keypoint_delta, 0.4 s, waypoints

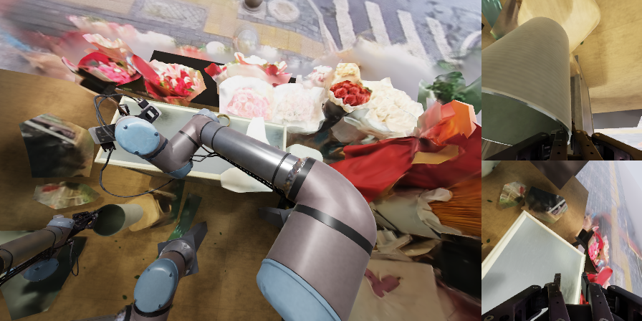R -364 515 271, -57 68 46, -14 -63 76, 32. L -726 957 -65, 41 64 65, -87 6 49, 6. Camera 773, 10 96 27, 99 -11 0

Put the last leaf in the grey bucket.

R500500500 L496601497509500495499500501
